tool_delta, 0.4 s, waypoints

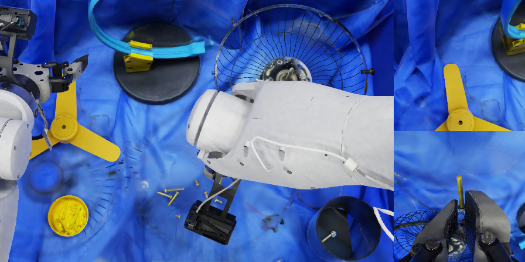R 46 869 181, 0 100 0, -92 0 38, 5. L -245 815 359, 9 61 79, 99 1 -12, 120. Camera 1022, 0 96 27, 100 0 0

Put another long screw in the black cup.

R517386518505511547495
